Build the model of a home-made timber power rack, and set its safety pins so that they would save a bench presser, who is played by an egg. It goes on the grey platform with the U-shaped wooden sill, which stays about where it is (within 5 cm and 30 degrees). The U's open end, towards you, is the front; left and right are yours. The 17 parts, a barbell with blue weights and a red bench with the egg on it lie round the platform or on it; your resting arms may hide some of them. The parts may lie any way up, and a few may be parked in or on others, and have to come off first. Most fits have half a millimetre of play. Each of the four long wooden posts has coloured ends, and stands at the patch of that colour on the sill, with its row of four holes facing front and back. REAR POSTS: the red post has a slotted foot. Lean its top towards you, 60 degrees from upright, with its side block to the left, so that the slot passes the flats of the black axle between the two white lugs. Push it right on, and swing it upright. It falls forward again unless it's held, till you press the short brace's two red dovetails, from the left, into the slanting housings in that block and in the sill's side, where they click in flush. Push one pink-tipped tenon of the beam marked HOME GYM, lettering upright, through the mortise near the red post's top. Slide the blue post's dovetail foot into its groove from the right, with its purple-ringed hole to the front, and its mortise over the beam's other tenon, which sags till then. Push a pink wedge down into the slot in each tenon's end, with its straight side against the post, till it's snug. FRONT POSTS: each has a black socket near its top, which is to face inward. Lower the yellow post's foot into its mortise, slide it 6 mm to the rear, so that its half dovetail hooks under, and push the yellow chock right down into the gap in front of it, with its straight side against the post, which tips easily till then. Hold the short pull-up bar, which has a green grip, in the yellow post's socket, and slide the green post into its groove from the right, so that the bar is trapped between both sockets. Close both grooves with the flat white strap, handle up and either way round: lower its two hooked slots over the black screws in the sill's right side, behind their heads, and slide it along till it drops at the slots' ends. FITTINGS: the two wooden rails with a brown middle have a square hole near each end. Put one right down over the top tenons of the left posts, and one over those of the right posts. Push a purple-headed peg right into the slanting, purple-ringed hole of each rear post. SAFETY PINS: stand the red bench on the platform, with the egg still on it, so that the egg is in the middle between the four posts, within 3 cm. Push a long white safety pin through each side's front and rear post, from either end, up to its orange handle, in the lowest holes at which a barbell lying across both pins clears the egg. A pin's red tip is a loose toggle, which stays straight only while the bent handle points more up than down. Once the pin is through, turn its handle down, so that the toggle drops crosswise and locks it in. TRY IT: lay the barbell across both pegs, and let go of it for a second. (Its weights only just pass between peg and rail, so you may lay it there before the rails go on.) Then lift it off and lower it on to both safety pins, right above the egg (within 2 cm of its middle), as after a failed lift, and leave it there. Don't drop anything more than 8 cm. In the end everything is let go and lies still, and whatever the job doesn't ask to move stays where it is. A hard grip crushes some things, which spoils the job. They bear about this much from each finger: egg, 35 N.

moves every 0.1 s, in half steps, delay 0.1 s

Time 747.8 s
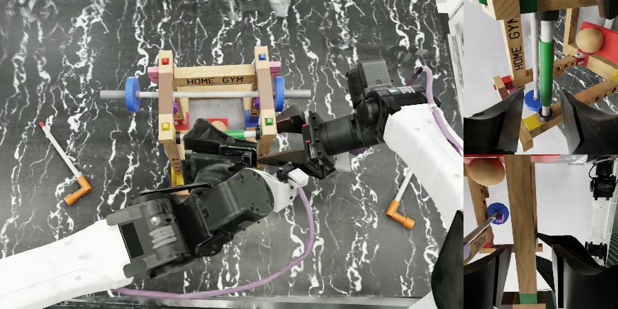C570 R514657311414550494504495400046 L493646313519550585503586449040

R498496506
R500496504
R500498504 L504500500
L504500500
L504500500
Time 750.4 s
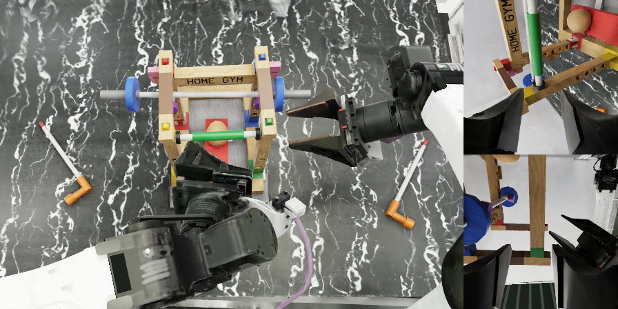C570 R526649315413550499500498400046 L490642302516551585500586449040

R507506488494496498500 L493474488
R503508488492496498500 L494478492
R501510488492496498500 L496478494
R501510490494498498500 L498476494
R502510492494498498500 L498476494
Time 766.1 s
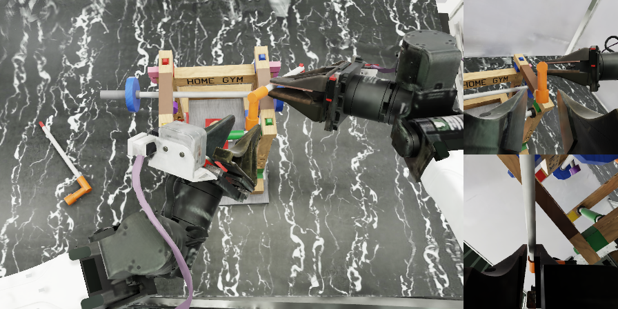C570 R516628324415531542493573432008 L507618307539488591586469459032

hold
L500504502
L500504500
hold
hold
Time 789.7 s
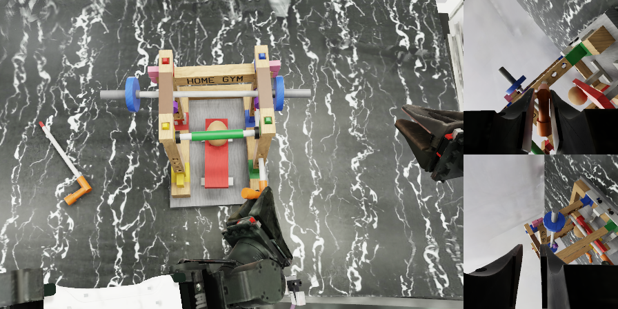C570 R565632315472546584493587451019 L518671296549545575434575498014

L498496506
L497496512
L497496516
L497496522
L495496524
L497496524
L499496518
L499496514
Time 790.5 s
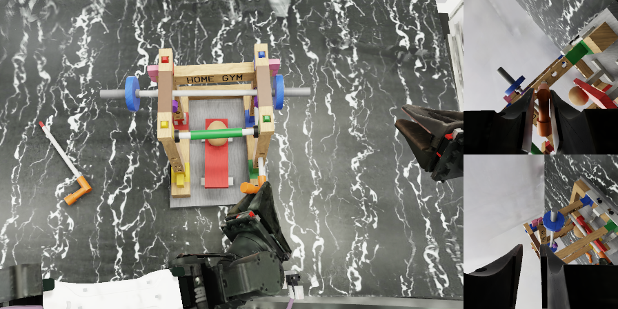C570 R565632315472546584493587451019 L517671298548545575433575498014

L499496514
L499496514
L499496512
L499496514
L499496512
L499496512
L499496510
L500496508500498494490
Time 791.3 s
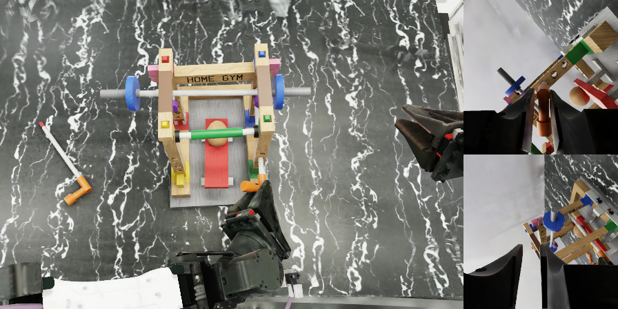C570 R565632315472546584493587451019 L517671299548546575433574498014

L500496504502496494490
L500496502
L500496500
L498496498
L498496496
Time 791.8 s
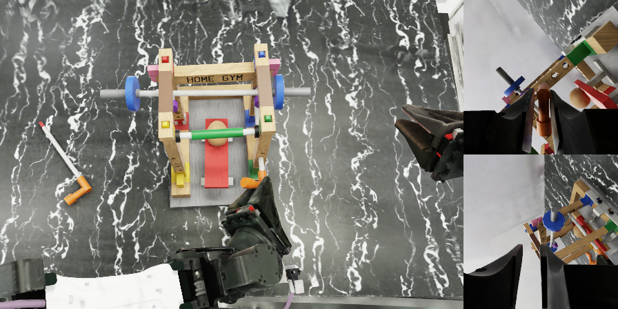C570 R565632315472546584493587451019 L518671300549545575435576498014

L498496496
L498496496
L498498496
L498496496
L498498496
L496498506
L497498516
L495498524
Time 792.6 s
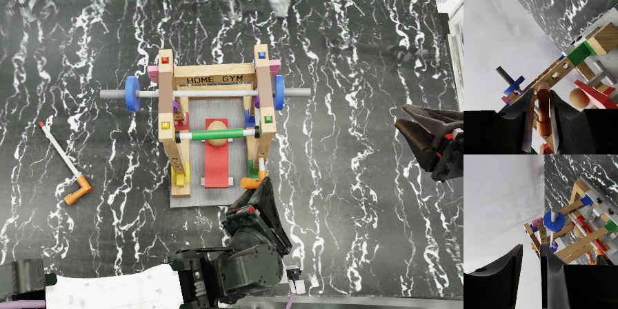C570 R565632315472546584493587451019 L518671300549544575436576497014

L495498528
L496498532
L496498536
L496496540
L496496540
L496496536
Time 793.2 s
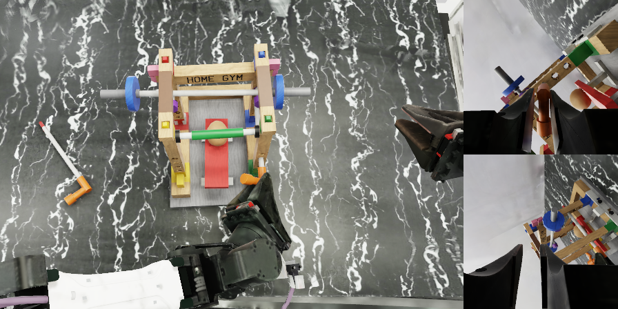C570 R565632315472546584493587451019 L517671302549544576435576498014

L498496530
L497496528
L497496526
L497496526
L497496524
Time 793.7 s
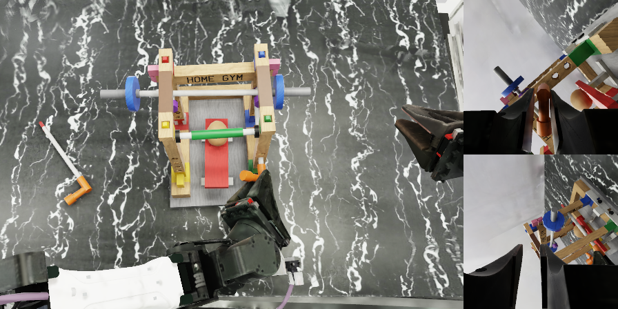C570 R565632315472546584493587451019 L517671303549544575435576498014

L499496522
L499496516
L501496510
L500496504
hold
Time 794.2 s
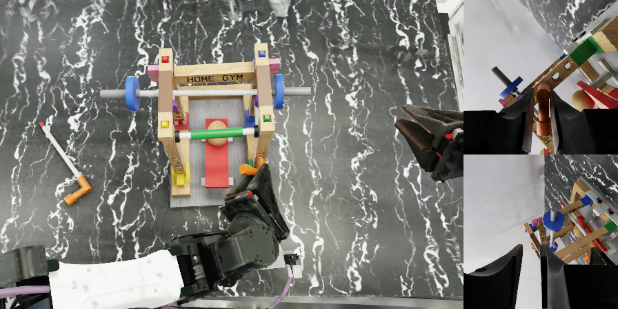C570 R565632315472546584493587451019 L517671306549544575435576498014

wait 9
L500496502501498488490
L500496502501496476490
L500496502502496466490
L500496502502496456490
L498494502504498452490
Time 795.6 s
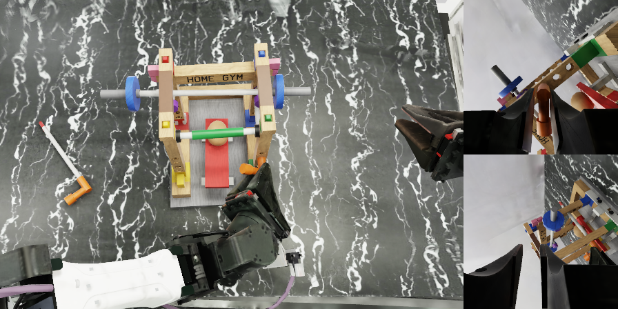C570 R565632315472546584493587451019 L518671306551540576441581497014

L498494500503500448490
L498494500503500448490
L498494500503500448490
L496494500503502448490
L496494500503502448490
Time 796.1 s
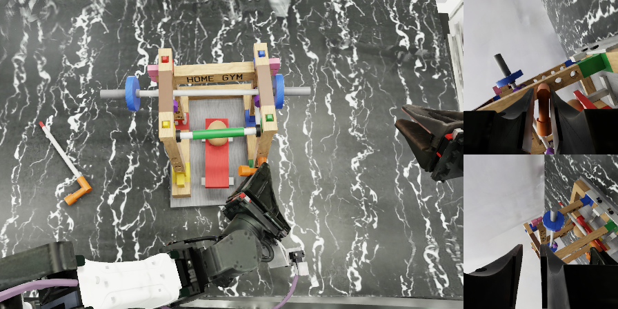C570 R565632315472546584493587451019 L518670306558525578463593498014

L496494500503502448490
L494494500503504450490
L494494500503504450490
L492494498503504450490
L492496498502506462490
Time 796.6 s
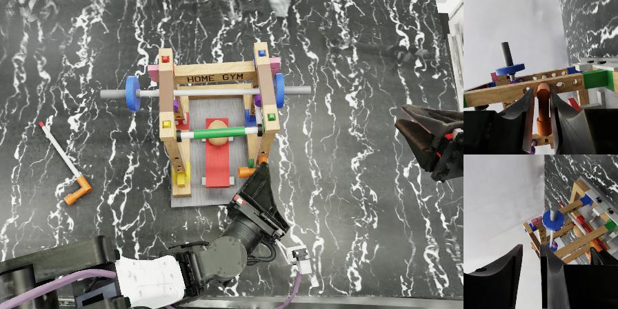C570 R565632315472546584493587451019 L519670307561507579489599499014

L490496497501506474490
L490496497501506486490
L490496497499506490490
L490498497500506492490
L492498496500506492490
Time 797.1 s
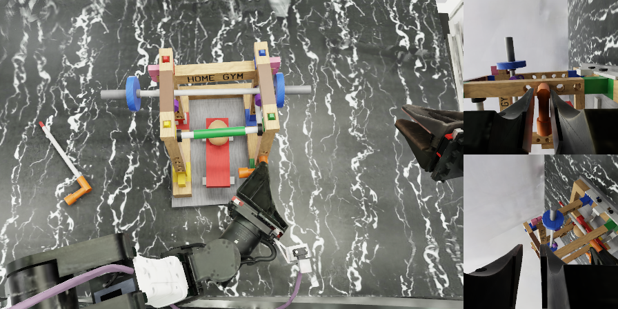C570 R565632315472546584493587451019 L519670307561503579496600500014

L492498496502506492490
L492498496502506492490
L492498496502506492490
L492498496502506494490
L492498496502506494490
L492498496502506494490
L492498496500506494490
L496498498500504498516
L500500498500500500516
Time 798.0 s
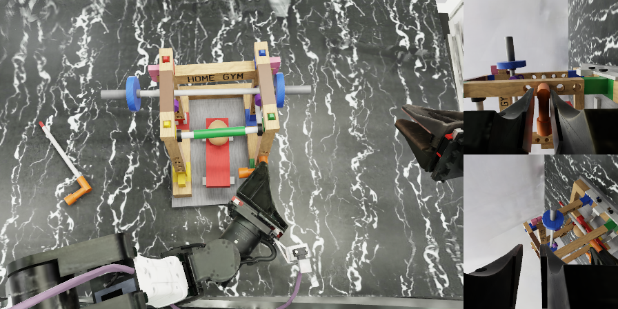C570 R565632315472546584493587451019 L519670307561502579497600499014

L500498498500500500515
L517508479500510506500
L530518460499522510500
L536520458499526510500
L526520459499528510500
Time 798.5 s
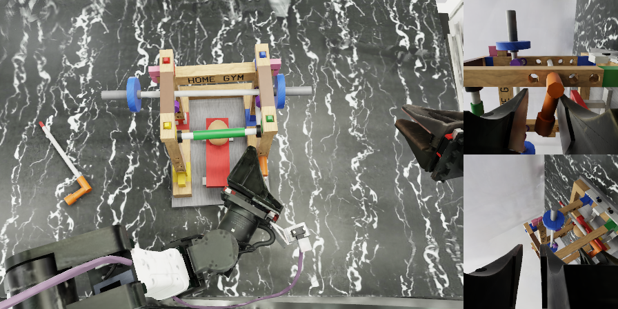C570 R565632315472546584493587451019 L513667313550499586502600500028

L514520461499530510500
L498520468499528512500
L488518469499528512500
L488510465499528510500
L490506458499530510500
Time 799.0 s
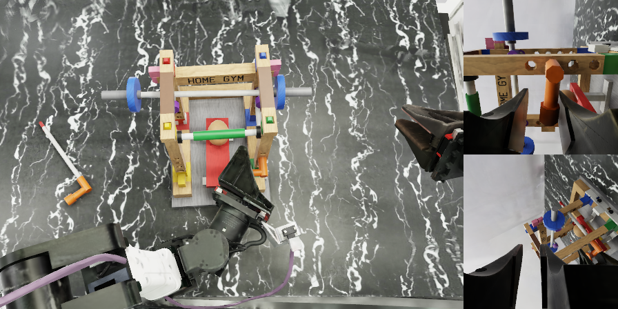C570 R565632315472546584493587451019 L508667313550499587502600500028

L493498442499530510500
L495492434499530512500
L480488427495528510500
L466490424491524512500
L464506426489522515500
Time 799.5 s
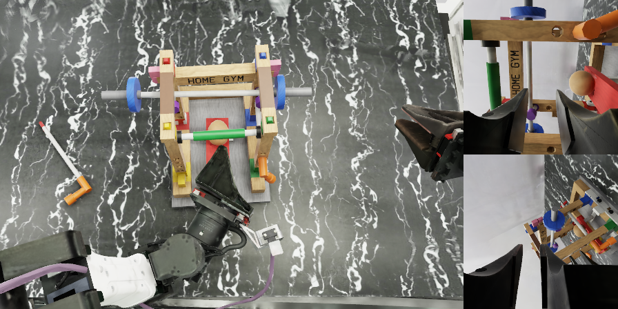C570 R565632315472546584493587451019 L499659309551496586506600501028

L455528436483518517500
L445550449477514519500
L436566453473510521500
L458566458477512521500
L456572464475512517500
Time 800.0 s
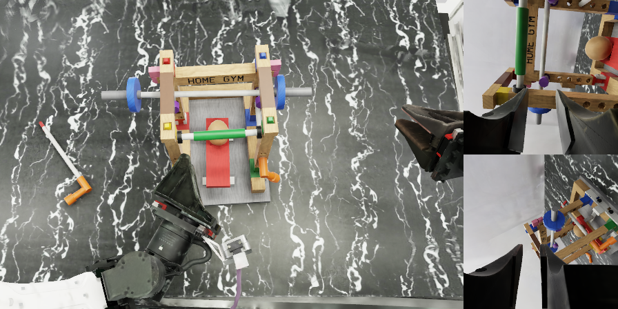C570 R565632315472546584493587451019 L483653304545498589514599495028

L450584468473510515500
L432592467469508514500
L454578470475510513500
L461566478472508505500
L465562484470506498500
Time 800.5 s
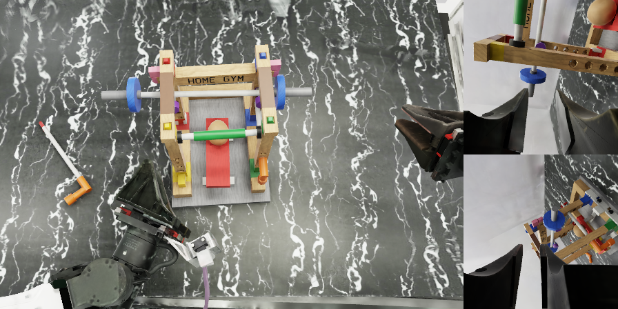C570 R565632315472546584493587451019 L472655302540502592522597489028

L457560488467502490500
L455556488467502484500
L461568490465502484500
L463580490463502486500
L465592490461502486500
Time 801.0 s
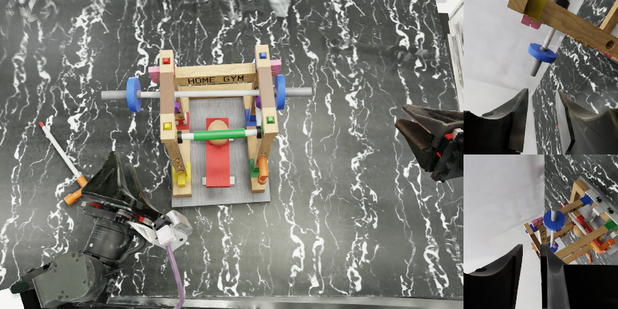C570 R565632315472546584493587451019 L459650305528500596550586485028

L467600490459504486500
L469610488455504486500
L471618485453504486500
L479628481449506487500
L483638479445506487500
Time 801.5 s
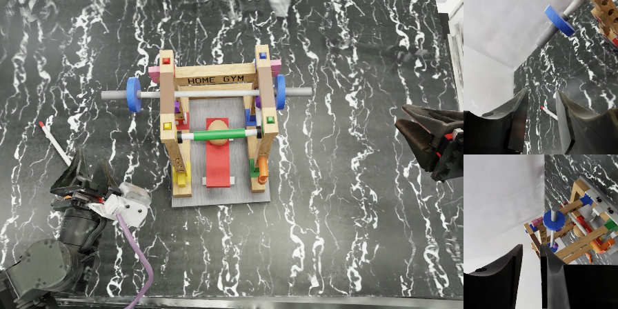C570 R565632315472546584493587451019 L446653307513506599572568486028

L485644477443504487500
L485648473441504485500
L495626474445504481500
L501602478449502475500
L509582482451502472500
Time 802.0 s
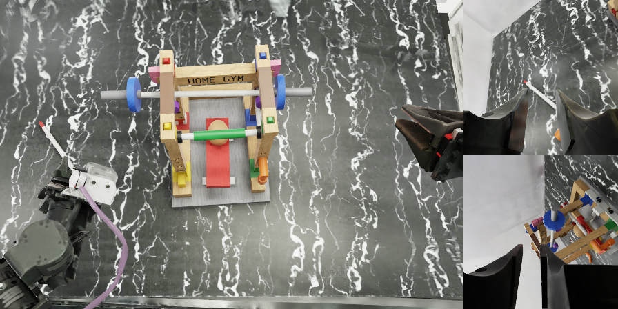C570 R565632315472546584493587451019 L437664308502522598586550488028

L515564487452500468500
L517558489452498468500
L517564487450496468500
L517570483448496471500
L517570481448494471500
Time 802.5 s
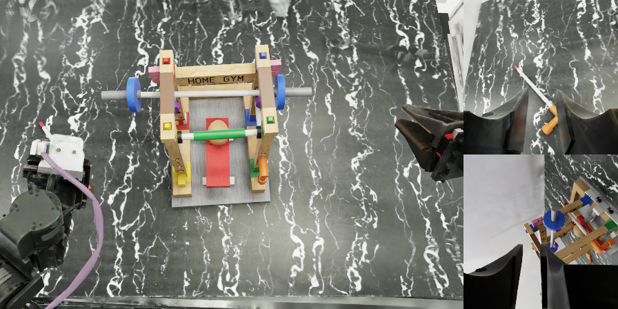C570 R565632315472546584493587451019 L433663312491535593597524500028

L515572481448492471500
L515570481448490471500
L513574479446488471500
L515574477446486471500
L515576473446484471500
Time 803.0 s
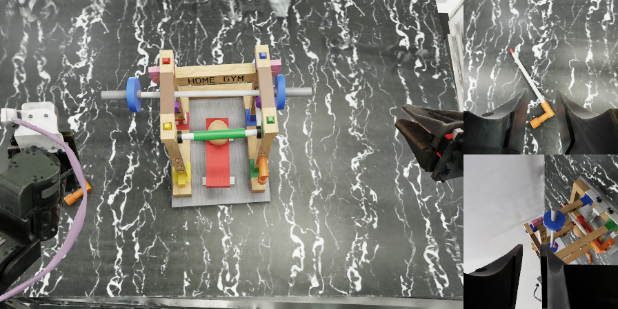C570 R565632315472546584493587451019 L430665316482549586598508516028

L515580471446482471500
L512580469447480473500
L510582469445478475500
L508588466443476475500
L508590464443476477500
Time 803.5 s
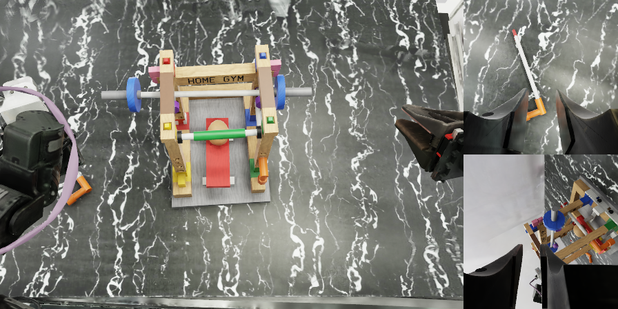C570 R565632315472546584493587451019 L426669319472564571592498538028

L506596458443474479500
L506600456443474479500
L514586451451484482500
L515582449455492484500
L519576447461498486500
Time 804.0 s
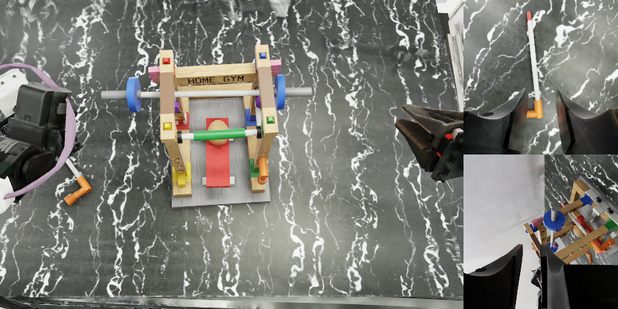C570 R565632315472546584493587451019 L422678321463576554581498558028

L520574451463500488500
L520574451463502490500
L524568453463504490500
L524562453465506490500
L522558455467506488500
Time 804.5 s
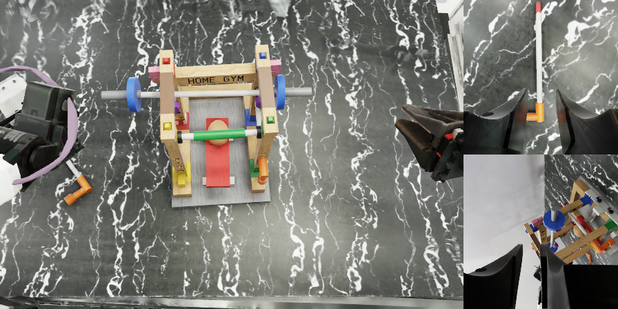C570 R565632315472546584493587451019 L420683321461579547577500564028

L522558453467506490500
L524558453467508488500
L528554453469510488500
L530548452471510487500
L532542452473512489500
